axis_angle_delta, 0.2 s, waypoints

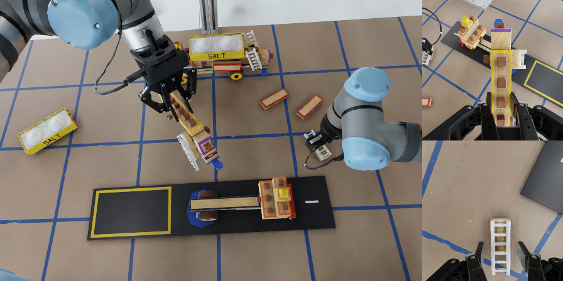R 501 -322 38, 0 0 -100, -45 89 -1, 54. L 510 63 258, -40 -25 -88, -51 86 -1, 32. Camera 197 -27 807, 40 4 -92, -3 -100 -6

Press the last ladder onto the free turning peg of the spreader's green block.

right position: -0.1 0.0 -0.7; rotation: -0.53 0.54 -0.65 0.2; gripper: 5.4
left position: 0.0 0.0 0.0; gripper: 0.0
